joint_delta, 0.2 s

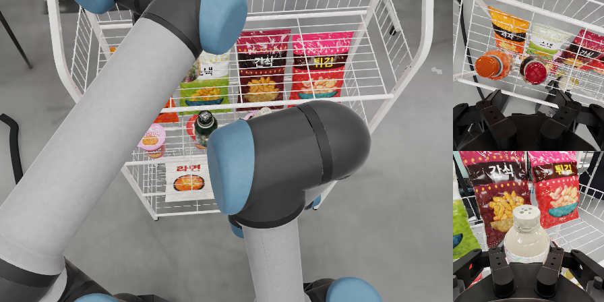R joints -166 -57 142 -231 -124 21, 476 -135 348, 80 -38 -47, -43 -90 0, 55. L joints -218 -89 75 -79 -87 -53, 488 59 684, 6 2 -100, 27 -96 0, 85. Camera -13 -1 1238, 42 -3 -91, -7 -100 0

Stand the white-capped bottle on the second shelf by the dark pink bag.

R490537491468508491460 L528559441525469461501
